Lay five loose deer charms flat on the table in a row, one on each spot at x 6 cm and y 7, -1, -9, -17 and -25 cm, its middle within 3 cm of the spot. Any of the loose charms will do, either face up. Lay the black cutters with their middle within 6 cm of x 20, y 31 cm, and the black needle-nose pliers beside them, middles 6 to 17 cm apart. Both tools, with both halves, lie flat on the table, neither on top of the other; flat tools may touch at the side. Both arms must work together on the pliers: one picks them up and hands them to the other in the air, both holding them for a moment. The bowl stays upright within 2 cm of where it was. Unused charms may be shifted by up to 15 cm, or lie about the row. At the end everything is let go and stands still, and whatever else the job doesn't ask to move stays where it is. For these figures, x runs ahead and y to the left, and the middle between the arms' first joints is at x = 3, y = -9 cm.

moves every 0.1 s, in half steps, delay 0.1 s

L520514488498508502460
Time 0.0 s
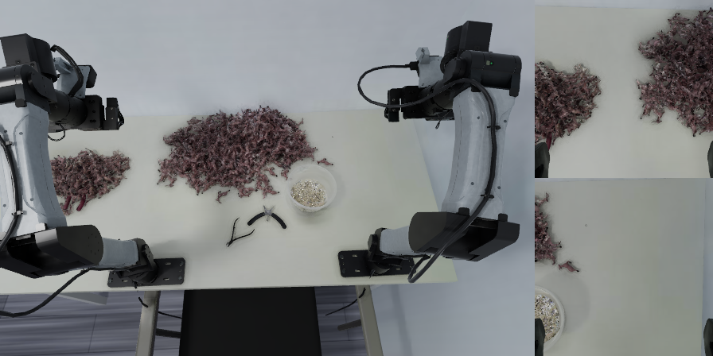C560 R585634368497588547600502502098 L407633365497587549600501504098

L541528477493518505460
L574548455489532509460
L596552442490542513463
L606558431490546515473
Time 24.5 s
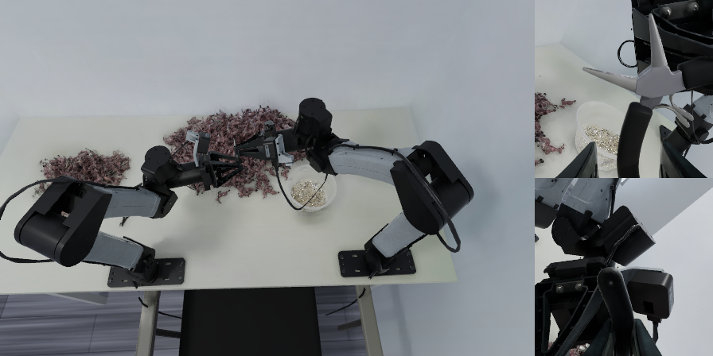C560 R484646352402503480485425564012 L487662354598500521517446418039

R500492500
R500492500 L500500500500500500491
R498494502 L500500500500500500491
R498494502 L500500500500500500482
R498494502 L500500500500500500482
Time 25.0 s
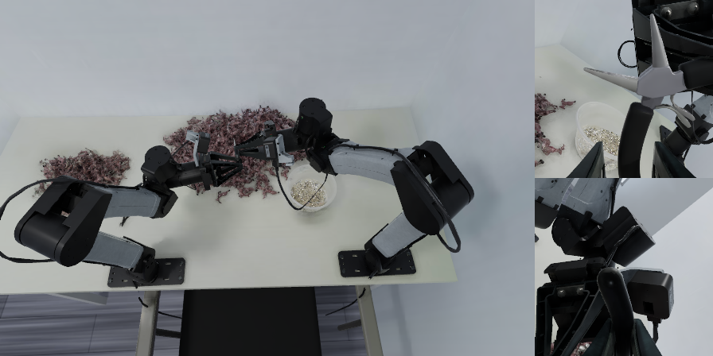C560 R484645351402503480485425564012 L487662354598500521517446418028

R500494502 L500500500500500500484
R498494502 L500502500498500500488
R498494502 L500502500498500502489
R498494502 L500502500498500502494
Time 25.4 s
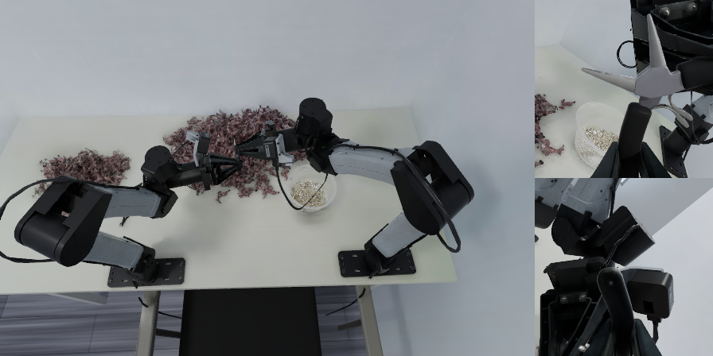C560 R484645352402503480485425564012 L487662354598499521517446418013

R498494500 L500502500498500502494
R498494502 L500502500498500502494
R498494500
R498494500
R498496500
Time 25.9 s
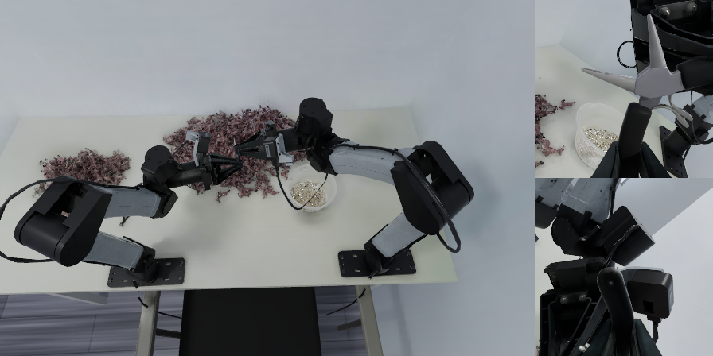C560 R485645352402502480485425564012 L487662354598499521517446418013

R498496500
R498496500
R498496500
R498496500 L500504500
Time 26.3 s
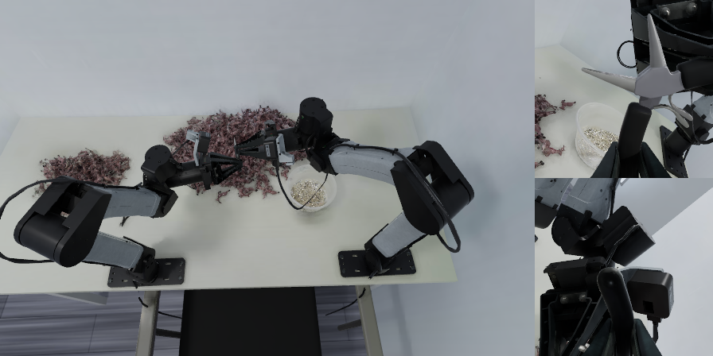C560 R485645352402502480485424564012 L487662354598500521517446418013

R498496500 L500504500
L500504500
L500504500
R498496500 L500504500
L500504498
L500506498
L498506498
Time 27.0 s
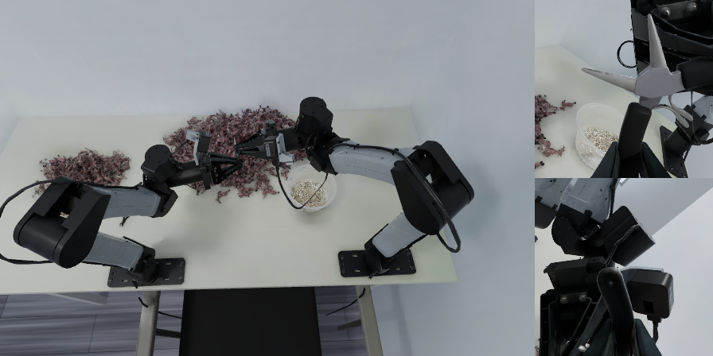C560 R485645352402502480485424564012 L487662354598500521518446418013

L498506498
L500506498
L500506498
L500506498
L500506498
L500506498
L500506498
L500506498
L500506498
L500506498
R500500500500502500540 L498506498
R502500500500502500540 L500506498
R531502506500500500527 L471504492
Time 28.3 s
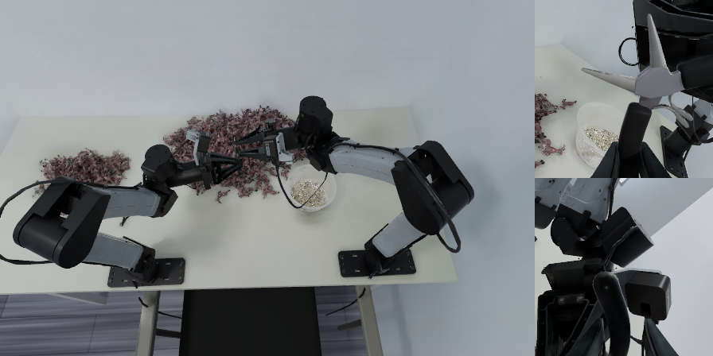C560 R484643352402502480486424563038 L487662354598501521518445418013

R563516510 L444498485
R567534513479512487500 L434498479503502504490
R558556504462520479500 L443498470504506513490
R528582489444528468500 L458504466501510520490
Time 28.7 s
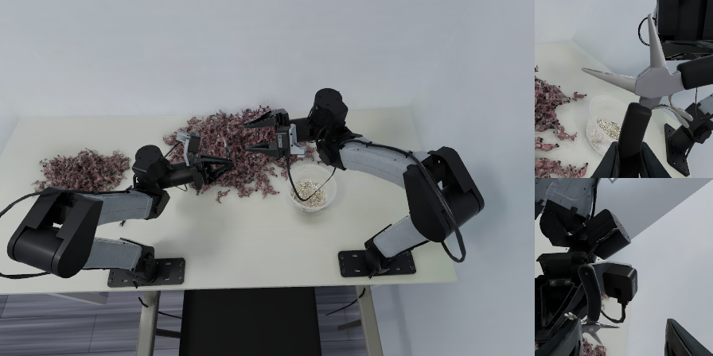C560 R492638355401499485491421560051 L480663355597503525522444420013

R507600495428538462500 L462514469497510524490
R496614501419546457500 L463518477495510526490
R492622501415550455500 L461518477492508527490
R493626505413554452500 L459520472492510527490
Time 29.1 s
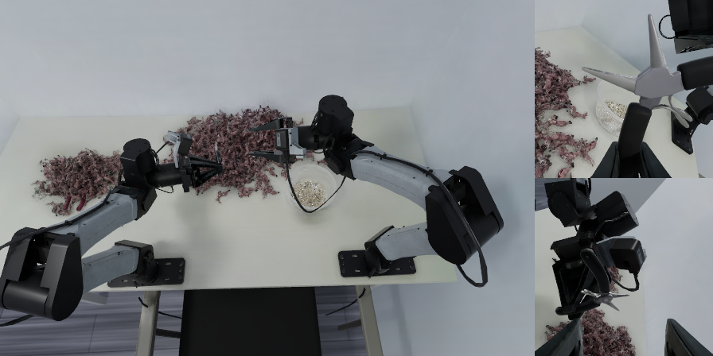C560 R492640353400507499495437577051 L473664352596515524529446420013

R497628506415556453500 L458520468492510527490
R501630506416556451500 L452520464492510531490
R505624509420558451500 L449518459490510533490
R505610509423558454500 L435522455489510541490
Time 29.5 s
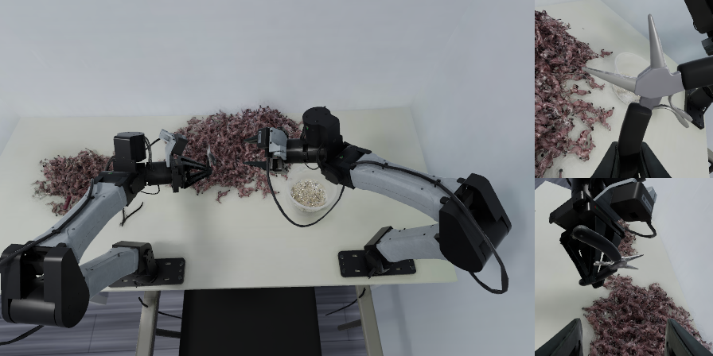C560 R489650353405526516507467594051 L466666351592532523537449422013

R505602507427558456500 L424532452486510549490
R507606505427558454500 L410542446481510554490
R508618503424556452500 L403544439478510558490
R510626499422556449500 L403546437478510560490
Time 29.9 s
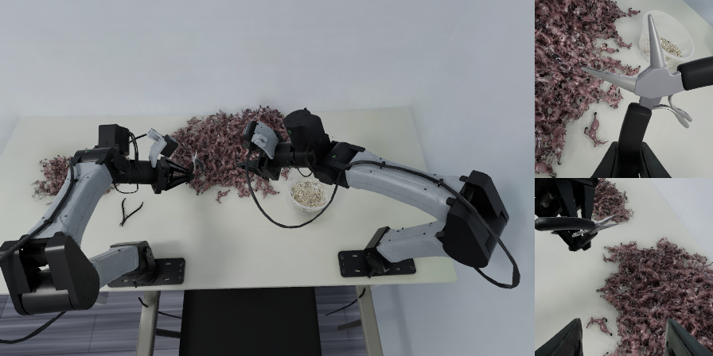C560 R487654353415545527528494596051 L452669349580556522550458424013

R515628496424556448500 L407546437478510562490
R517626490426556448500 L413548444478510562490
R518626486426554448500 L415550453478506562490
R518628482426554448500 L420554461480504564490
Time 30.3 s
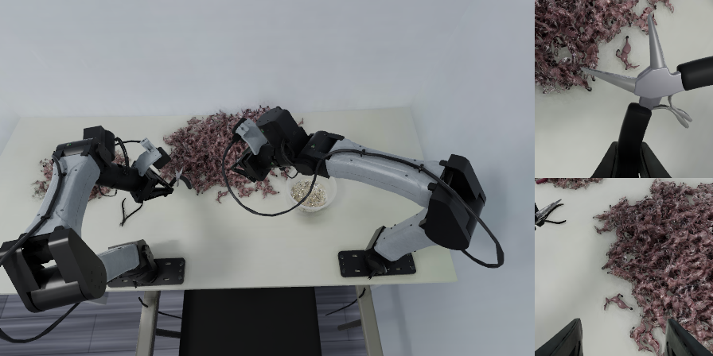C560 R484662354430566528551518584051 L438677342557581514560470426013

R521628481426552448500 L424558468480500564490
R525626475426552446500 L427566470482498564490
R528622471426550446500 L431576473483496564490
R530616468426550446500 L436576480486492559490
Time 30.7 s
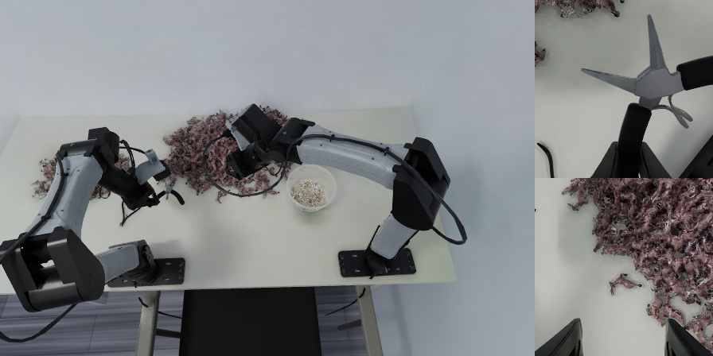C560 R481671355447582519572532561051 L427685337528596504565484426013

R535612462424548446500 L441568490493490554490
R539606461434554447500 L453560502499490538490
R544600457443560446500 L467556506501490524490
R548594458455566444500 L481556510502490512490
